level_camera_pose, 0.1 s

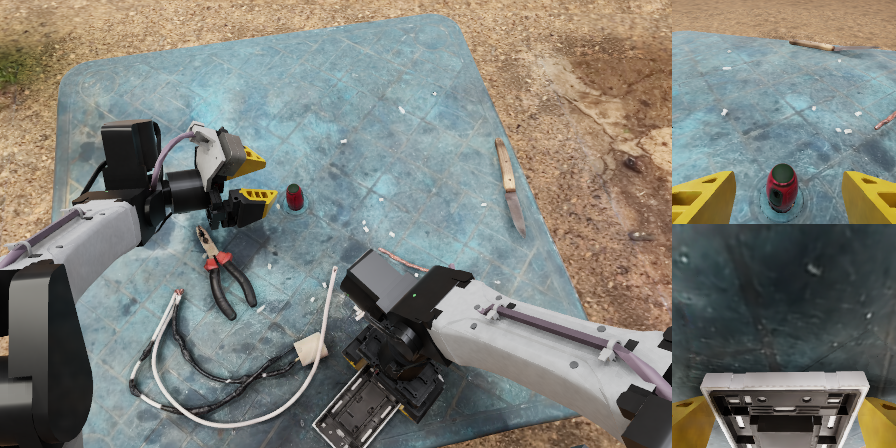R 65 681 96, -17 97 -19, 73 -1 -68, 71. L -106 594 367, 89 29 34, 37 -4 -93, 53. Camera 698, 0 90 44, 100 0 0
R516670274483597481573499432071 L474648342589529534537496407053

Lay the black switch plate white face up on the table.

R516666275482597483574502433030 L474646341589530535538492408059
